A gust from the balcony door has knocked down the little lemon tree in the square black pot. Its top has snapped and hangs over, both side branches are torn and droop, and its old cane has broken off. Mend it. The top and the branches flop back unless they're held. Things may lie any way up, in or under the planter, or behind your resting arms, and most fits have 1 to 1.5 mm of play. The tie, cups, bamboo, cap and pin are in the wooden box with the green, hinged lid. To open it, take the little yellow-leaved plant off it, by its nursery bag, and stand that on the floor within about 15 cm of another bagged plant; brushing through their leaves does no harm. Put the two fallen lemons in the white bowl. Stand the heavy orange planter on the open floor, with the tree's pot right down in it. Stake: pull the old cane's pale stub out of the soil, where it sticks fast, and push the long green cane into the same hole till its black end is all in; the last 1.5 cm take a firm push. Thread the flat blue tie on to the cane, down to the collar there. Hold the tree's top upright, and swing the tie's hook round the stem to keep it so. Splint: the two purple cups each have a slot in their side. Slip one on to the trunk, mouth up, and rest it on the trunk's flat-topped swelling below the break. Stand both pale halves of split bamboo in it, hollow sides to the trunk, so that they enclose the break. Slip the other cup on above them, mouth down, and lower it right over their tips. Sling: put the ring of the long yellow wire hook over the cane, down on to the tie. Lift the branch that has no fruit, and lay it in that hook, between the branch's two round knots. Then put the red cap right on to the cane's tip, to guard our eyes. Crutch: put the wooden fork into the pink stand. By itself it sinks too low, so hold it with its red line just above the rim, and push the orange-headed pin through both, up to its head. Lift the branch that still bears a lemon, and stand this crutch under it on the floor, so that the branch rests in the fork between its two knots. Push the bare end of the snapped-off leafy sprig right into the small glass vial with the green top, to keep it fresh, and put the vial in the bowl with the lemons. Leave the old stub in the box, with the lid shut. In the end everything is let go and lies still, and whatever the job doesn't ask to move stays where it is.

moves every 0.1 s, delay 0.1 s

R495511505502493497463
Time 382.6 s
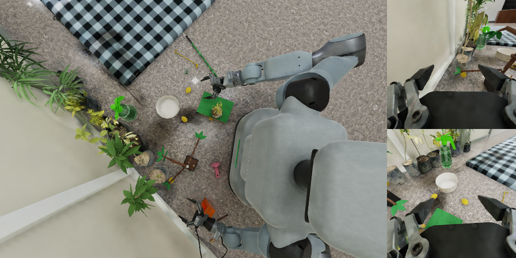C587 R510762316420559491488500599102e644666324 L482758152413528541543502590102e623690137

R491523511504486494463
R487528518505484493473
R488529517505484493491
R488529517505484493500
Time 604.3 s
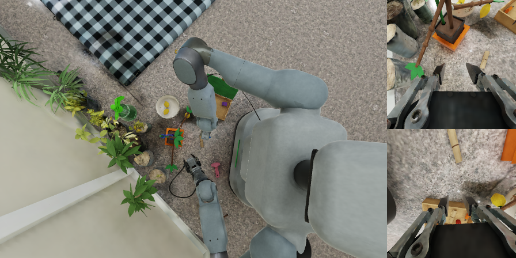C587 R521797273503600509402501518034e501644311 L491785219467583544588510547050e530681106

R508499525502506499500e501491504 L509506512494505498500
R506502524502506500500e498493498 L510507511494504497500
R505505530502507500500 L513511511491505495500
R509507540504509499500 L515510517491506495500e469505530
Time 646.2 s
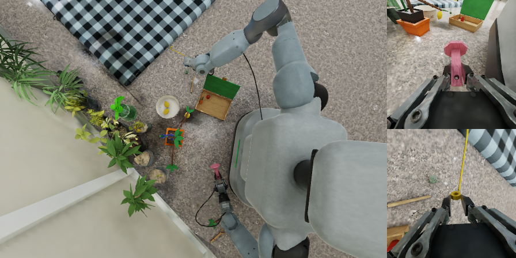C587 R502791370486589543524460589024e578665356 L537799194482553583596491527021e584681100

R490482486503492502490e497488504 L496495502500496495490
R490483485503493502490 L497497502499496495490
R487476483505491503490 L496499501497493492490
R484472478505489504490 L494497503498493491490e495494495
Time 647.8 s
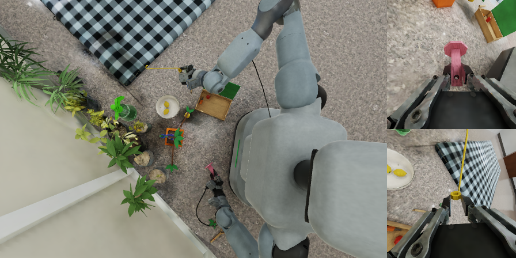C587 R481753343443568547489437577024e580654360 L530799196485572568565455561021e583678098

R488477478509488507490 L489499504497489488490e496505502
R495489482505492504490 L491498504498493493490e495503501
R495489482506491504490 L492497505499494493490
R491482478510488507490 L493501502497490487490
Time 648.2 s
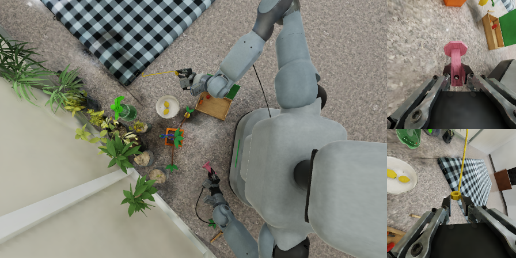C587 R477745336432557545484428568024e579654360 L527798197488576564550449570021e582681099

R492482473510486508490 L487498505496489486490
R493485473510486508490e492502499 L486496506497489487490
R494486476510487509490e491503499 L485497505497489487490e486509503
R492485475511487509490 L486499504497488487490e480508501
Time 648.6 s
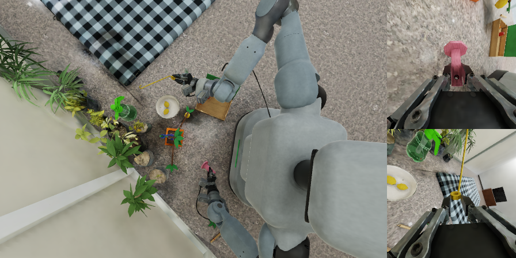C587 R473737326417541538483417553024e578655359 L525799198495581559526444579021e582685102

R493487478511488509490 L488499502496490487490
R493487478511488510490 L491500503496490486490
R494488478511488509490 L487499504496489486490e483513508
R494489478512488509490 L486500503496488486490e474508503
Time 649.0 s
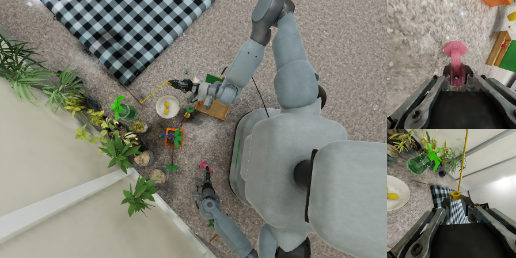C587 R469729316406522526488407536024e575658359 L521799199504584554500446584021e577690105

R493487479512489510490 L487501501496489487490
R492487479512489510490 L489502501496489486490
R492486478513489510490 L489501503496489486490e474507505
R492486479513490510490 L486500502496489487490e467502502
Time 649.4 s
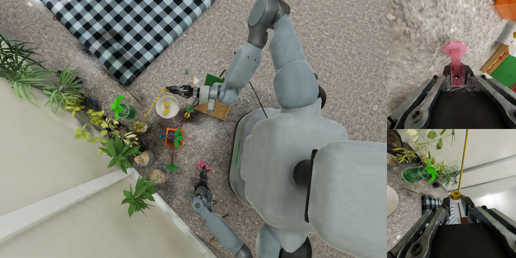C587 R466723306401504512498402518024e572660358 L518798201514585552474453584021e569694108

R492486479513490510490 L488502499495490486490
R491485478513490511490 L490503500495490486490
R491485478513490511490e497508497 L489502503496489486490e473504508
R491486478513491511490e498508497 L489501503496489486490e472502507
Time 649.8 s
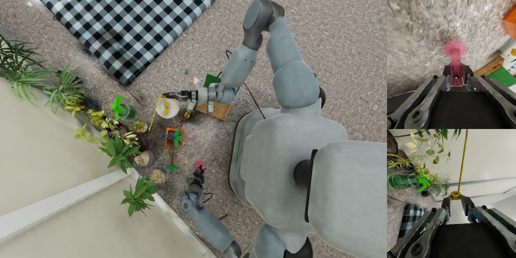C587 R463715295401487495513401500024e569662356 L514798202524583550451466580021e558697111

R491487482513492511490 L489503498495490486490
R491486479514491512490 L489502501496489485490
R491485479514492512490 L490502503496488485490
R491486479513492511490 L489502502495488486490
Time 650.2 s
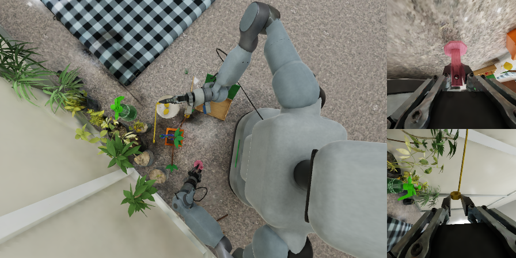C587 R460709286406473478531406485024e566665355 L511798202534579550433483572021e550699115

R491485478514492512490e498507497 L491502501497491489490
R490485479514493512490e502509497 L491503501498494492490
R490485482513494512490 L495506500498496495490e501511515
R490484480513493512490 L496506502499497496490e505512515
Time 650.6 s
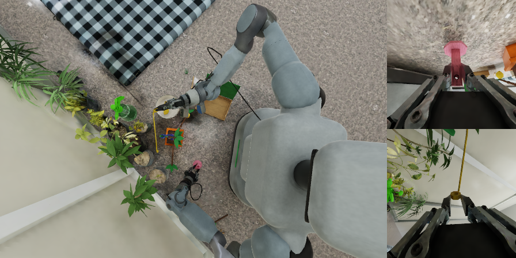C587 R457702275416463461549417472024e564666354 L508799203540576551424497565021e546702120

R490486481513493512490 L499512502500497497490
R492487481514493513490 L500519499
R495493482515493512490e495504497 L500516499
R495496484514494511490 L501510500
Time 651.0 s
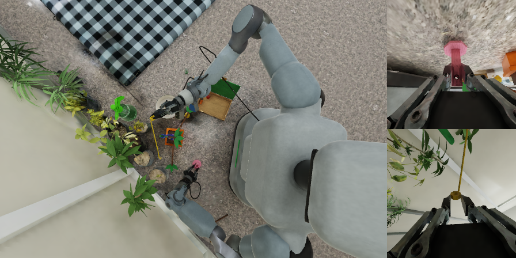C587 R455697266429459443566434464024e560667353 L507804203541575552422500563021e546706125

R497500485514495511490 L500505501
R500503484515495511490 L500502501e505505507
R502507486516495511490e501505498 Le505505507
R502508487516495511490e503506498
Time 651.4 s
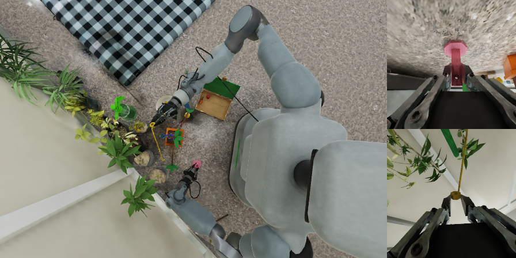C587 R456698258441463428579454459024e557667352 L507806203541575551422500563021e546707127

R502511489515496510490
R504512488515496510490
R505511489515496509490
R504510491512497508490e506507499
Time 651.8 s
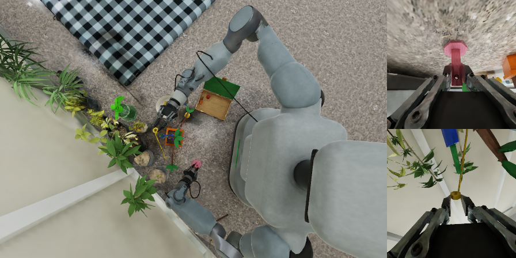C587 R459703252452473417587477457024e557668352 L507806203541575552422500563021e547707127

R503507493509498507490e510511498
R499504498504500503490
R500502498504499503490
R502505496506498504490
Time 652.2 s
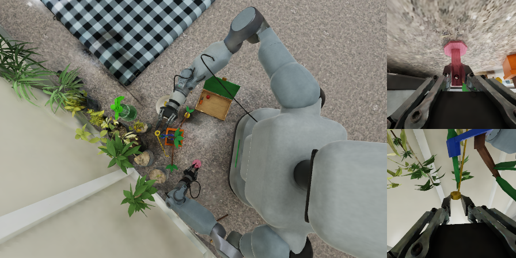C587 R460705249457479412590488458024e559670351 L507806203541575552422500563021e547707128

R501504496506499504490e509510497
R501505496505499503490e512513496
R501503496504499503490
R501502496504499503490
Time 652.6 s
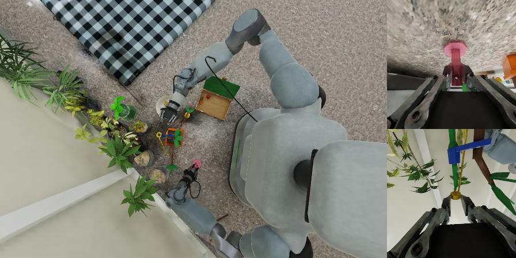C587 R462708248460485410592496460024e561672351 L507806203541575552422500563021e547707128

R500500498502500502490 L500500500500500500520
Re504505498 L500500500500500500520e503503503
Re504505498 L500500500500500500517e503502503
L498499501500500500505
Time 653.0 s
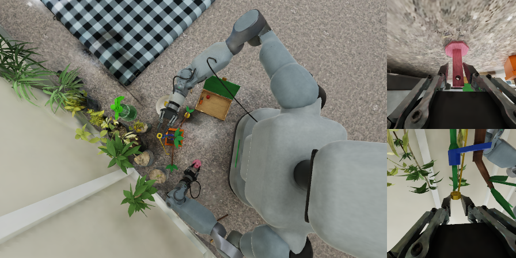C587 R462708247461486409592499461024e562673350 L508807203541575551422500563037e548708128

L498499500
L497498501
L497498502
L497498502
L497498502
L497498501
L497499501
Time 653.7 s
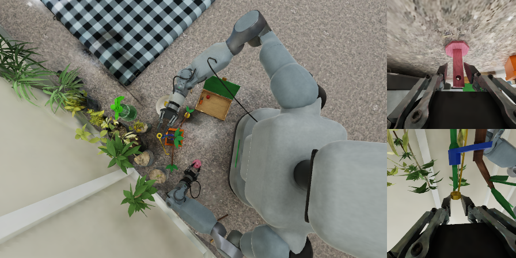C587 R462708247461486409592499460024e562674350 L508807203542575551422501563040e548708128

L498499501
hold
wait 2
L492486492
L485473484
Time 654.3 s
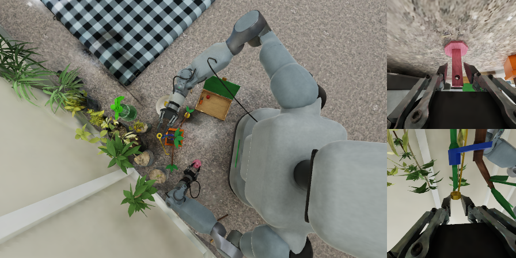C587 R462708247461486409592500460024e562674350 L508805203542575551422501563040e548708128

L482472483502498505500
L488475489503497508500
L497472492505497512500
L496465494507496516500
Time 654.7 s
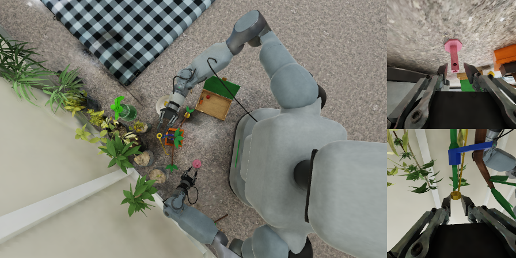C587 R462708247461486409592500460024e562674350 L502795198534576555421492561040e551703120

L497463492507496517500
L498462493508496517500
L499462493508495517500
L499463493507495517500
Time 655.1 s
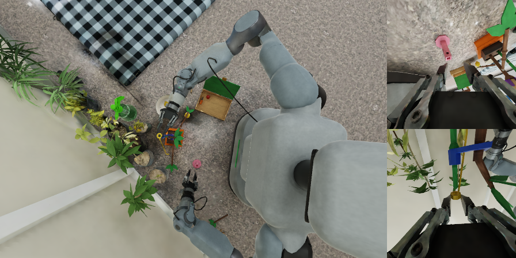C587 R462708247461486409592500460024e562674350 L499780195511575565422466552040e566693107

L499463496507496517500e539473483
L499463498507496517500e537473487
L498463500507495517500
L498463502507495516500
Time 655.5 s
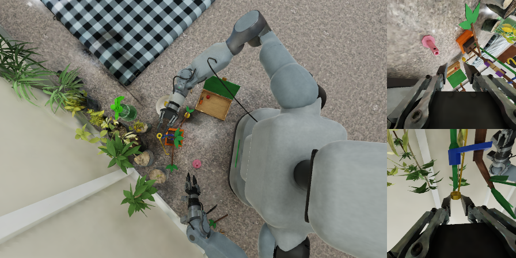C587 R462708247461486409592500461024e562674350 L497765194487568572430442542040e581682100

L497462507507495516500
L496463510507495517500e524479496
L496462514508495517500e518481496
L498465516507496516500
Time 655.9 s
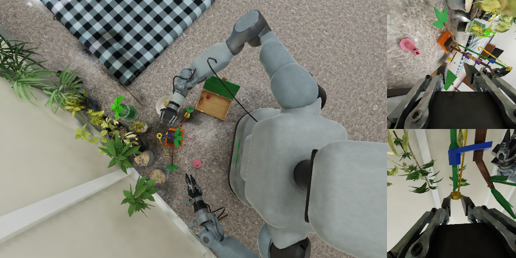C587 R462708247461486409592500461024e562674350 L493750198465553577445422530040e594675100

L496463522508496516500
L494462524508495516500e517503510
L493462526508495516500e512506510
L496464529508496516500
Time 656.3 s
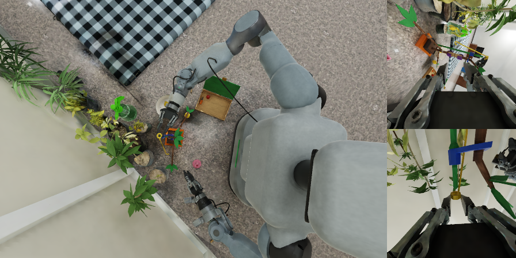C587 R462708247461486409592500461024e562674350 L490734206448535578465408518040e602676104

L494463529508495517500
L493462528509495517500
L493461528509496516500
L492463528508495516500
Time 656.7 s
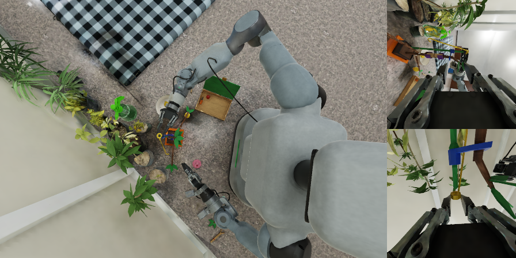C587 R462708247461486409592500461024e562674350 L487719217437511577489401505040e608682112

L495477517505497510500
L500494506e497504501
hold
hold
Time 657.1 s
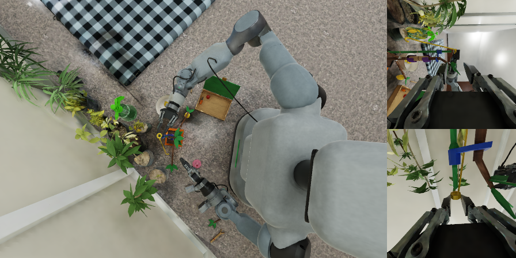C587 R462708247461486409592500461024e562674350 L486711223434499575500400500040e609687117

hold
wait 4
R500505499
R501509499499501500490
R501508500
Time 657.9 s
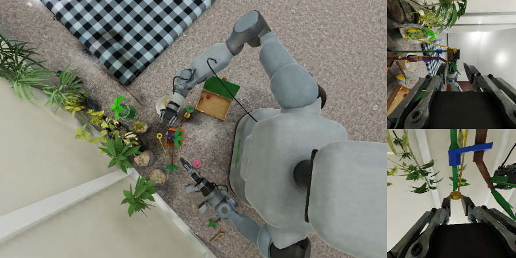C587 R462709246461486409592500460024e562675350 L486711223434499575500400500040e608687117

R500509501e509514494
R499508501e510517492
R499506502
R499506502
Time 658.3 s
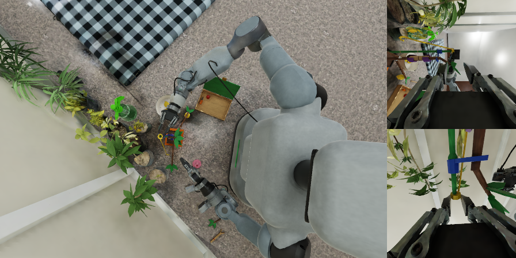C587 R462712246460485409592499460024e564679347 L486711223434499575500400500040e608687117

R500507501
R500506500e507513493
R500504500e508512494
R498501502
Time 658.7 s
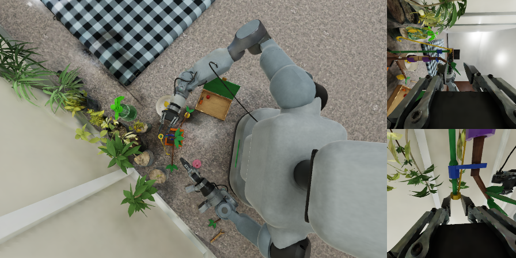C587 R462714246460485409592500460024e566682346 L486711223434499575500400500040e608687117

R499500501
hold
hold
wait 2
R500504501500501500490 L498515503495499500461
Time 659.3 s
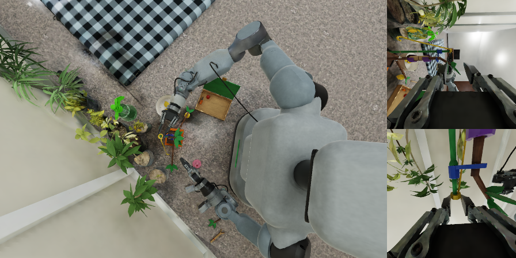C587 R462714246460485409592499460024e567683345 L486711223434499575500400500040e608687117

R500508500500503500490 L496530506490497501461
R500510500500504500490 L496536507489497501474
R501509499499503500490e513515491 L497536507489497501494
R502509499499503500490e515517489 L496536507488496501500
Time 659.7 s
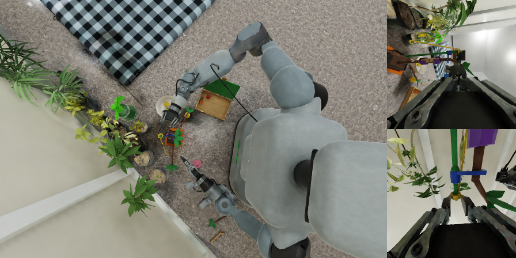C587 R462717246457485411590500456024e568684345 L484723225431508572502401514000e607690120

R500509502499505499490 L497536508489497501500
R499506502 L498521505494499500500e494506503
R501503499 L498523504493498500500e493506503
R500504500500501501490e510513490 L497530505490497501500
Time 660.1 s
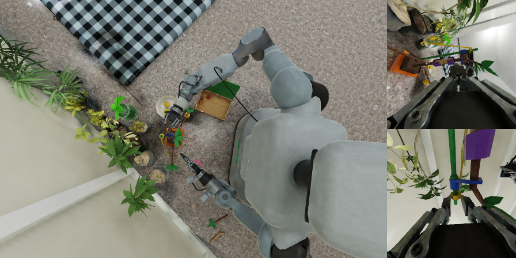C587 R462720246453485413588499453024e572689342 L483735227428517568503404527000e606694123

R499506501500502500490e514516488 L498537508489497500500
R499504502 L498521505493498500500
R500503501500502500490 L498521505494498501500
R500505500 L496530506490497502500
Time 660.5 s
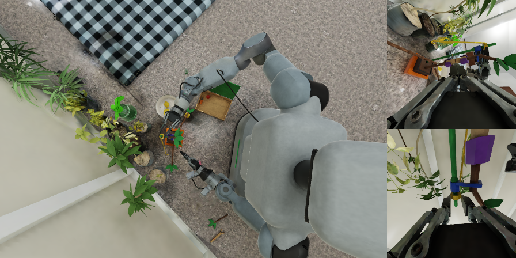C587 R462721247451485414587499451024e576693339 L482746228426524562503408540000e604698127

R501505499500501500490e510512489 L497538508488497500500
R500503500e511513488 L498521505494498500500e492508506
R499501502 L498521505494498500500e491508505
L497531506489498501500
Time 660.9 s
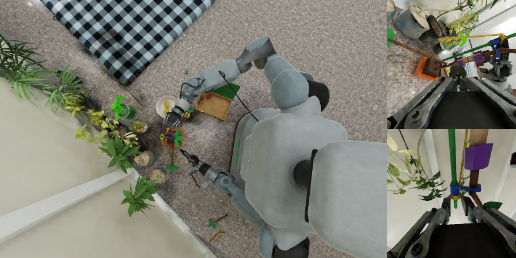C587 R462723246450485415586499450024e578696336 L480757230423531556503414551000e602702132

L498537509488497501500
Re507508491 L499522505494498500500
Re508510489 L499523505494498500500e490508507
L496530505490497501500e484512511
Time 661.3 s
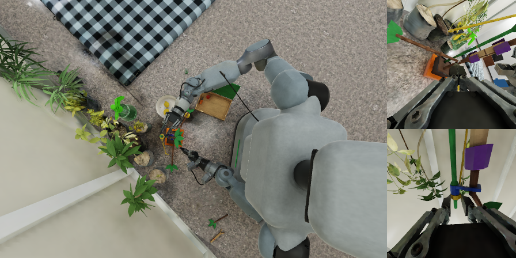C587 R462723246450486414586499450024e579697334 L479768232421537548502422563000e600706137

L498537509488498500500
L499522507493499500500
Re506507492 L497516505495498500500
Re507509490 L494519504494498501500e483509507
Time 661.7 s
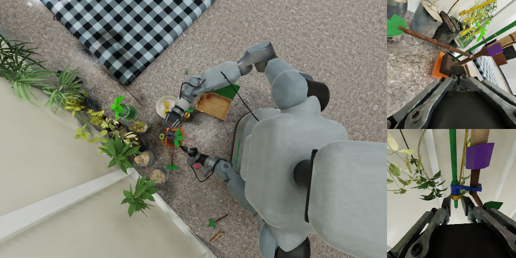C587 R462723246450485415586499450024e580699333 L478779234419542541501431572000e594710142

L491517507495499501500e477510505
L487513506496500500500
L480506506
Re505506493 L476502507499499500500
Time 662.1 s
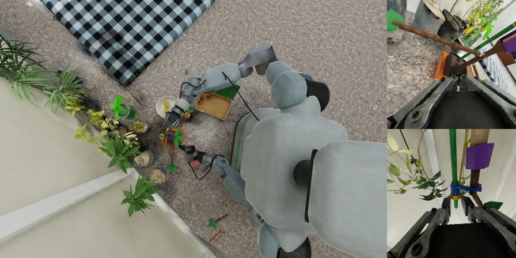C587 R462723247450485415586499449024e582701330 L474785236418544537500435576000e588713144

Re505507491 L479499504e475506500
L485498503e476503494
L491497502
L495497501
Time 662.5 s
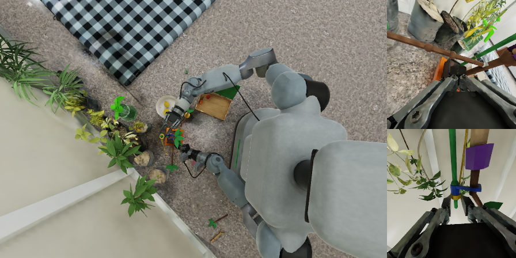C587 R462723247450485415586499449024e583702328 L466784237417544536499436577000e580715145

L498495498
Re504506492 L498491497
Re505507491 L499487495e493496487
L499485494e493496484
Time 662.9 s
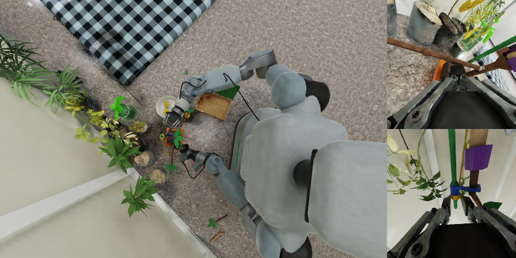C587 R462723246450486415586499450024e583703327 L466782237418544536499436577000e579715143

L498481497
L497479500
L498486500
Re504505493 L498487501
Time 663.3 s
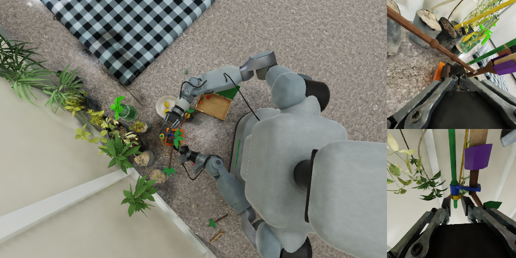C587 R462723247450485415586499449024e584704326 L466777235418544536499436577000e577714139

Re504505492 L499488501
L498487501
L498491500
L499492501
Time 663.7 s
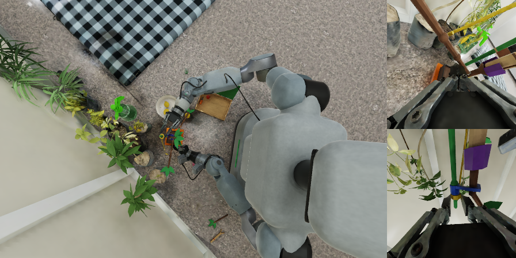C587 R462723247450485415586499449024e585705324 L466774236418544536499436577000e578713138

L499491501
L499490502e496499497
Re503504493 L499490503e495499497
Re504505492 L498491503
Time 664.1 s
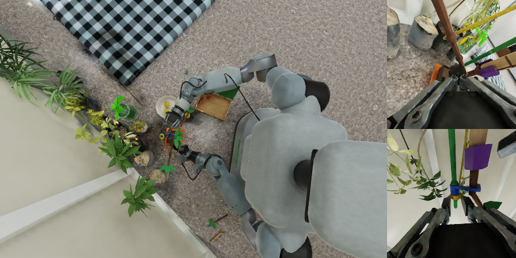C587 R462723247450485415586499450024e585706324 L466771236418545536499436577000e577713137

L498493502
L498496501
L499497501
L499497500
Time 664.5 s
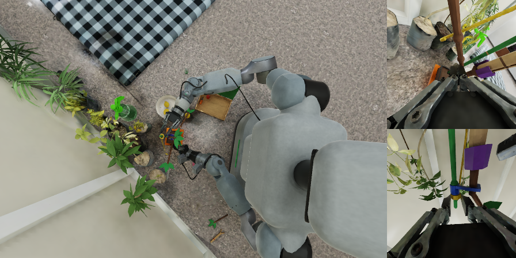C587 R462723247450485415586499449024e585707322 L466770237418544536499436577000e576713137

L499497501
L499498501
L499498500
L499498500
L499498500
L499498500
L499498500
L499498501
L499498500
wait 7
R501500500500495500490
R501500499501489500490
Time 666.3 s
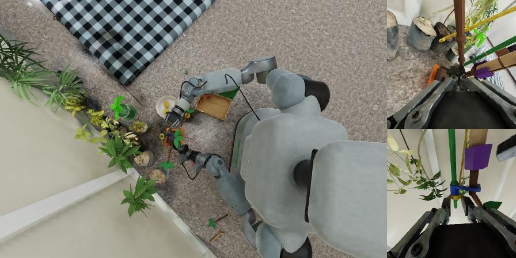C587 R462723246451485414587499451024e584707322 L466769237418544536499436577000e576713137

R498500500501487500490
R497500500500487500490
R497500500499488500490
R497501501499488500490
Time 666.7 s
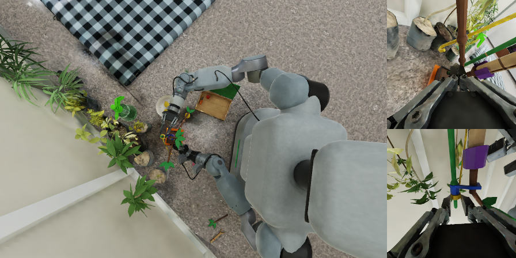C587 R463723246468485406595499468024e574706323 L466769237418544536499436577000e576713137

R497501501500493499490
R497501501e491496504
Re497495506 L499505499
L499508497
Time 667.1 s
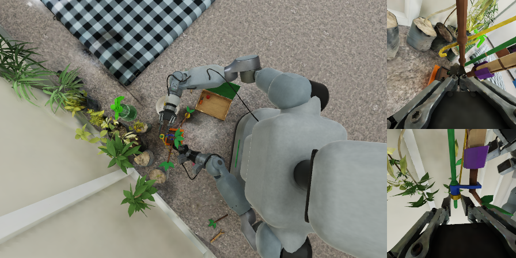C587 R462723246476485404597498476024e566705322 L465769237418544536500436577000e576713137

L499508496
L499508497
Re496494507 L499509497
Re496494508 L499508497
